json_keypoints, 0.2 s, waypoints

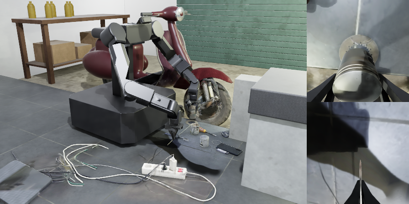R 515 -122 87, 0 1 -100, 98 17 0, 2. L 415 306 96, 0 -2 -100, -98 -18 0, 57. Base. Camera 1308 -1432 879, -55 76 -34, 81 59 0
{"right": {"points": [515.6, -122.8, 207.2, 504.7, -123.8, 87.2, 526.2, -120.0, 87.2]}, "left": {"points": [414.4, 308.4, 216.1, 376.8, 298.7, 96.2, 452.8, 312.5, 96.1]}, "base": [0.0, 0.0, 0.000]}

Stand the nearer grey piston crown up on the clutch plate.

{"right": {"points": [514.2, -122.4, 199.9, 503.9, -122.9, 79.9, 523.6, -119.4, 79.9]}, "left": {"points": [413.8, 309.1, 212.1, 383.4, 300.7, 92.3, 444.5, 311.8, 92.1]}}
